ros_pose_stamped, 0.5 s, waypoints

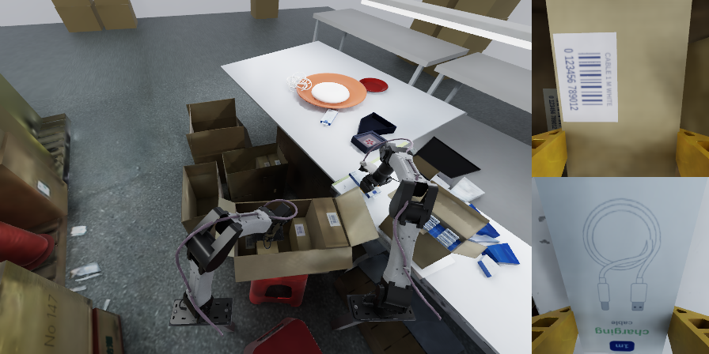R 481 -419 45, 9 7 -99, 43 -90 -3, 66. L 278 80 -13, 24 9 -97, 10 -99 -7, 81. Camera -111 65 869, 63 1 -77, -2 -100 -3
right_pose: {position: {x: 0.4809, y: -0.4188, z: 0.0448}, orientation: {x: -0.974, y: -0.218, z: -0.053, w: 0.025}}
right_gripper: {position: 0.0658}
left_pose: {position: {x: 0.2775, y: 0.0805, z: -0.0131}, orientation: {x: -0.991, y: -0.044, z: -0.122, w: 0.040}}
left_gripper: {position: 0.0810}

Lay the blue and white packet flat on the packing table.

right_pose: {position: {x: 0.4819, y: -0.4196, z: 0.0248}, orientation: {x: -0.976, y: -0.214, z: -0.033, w: 0.016}}
right_gripper: {position: 0.0609}
left_pose: {position: {x: 0.2694, y: 0.0824, z: -0.0443}, orientation: {x: -0.994, y: -0.030, z: -0.101, w: 0.037}}
left_gripper: {position: 0.0758}
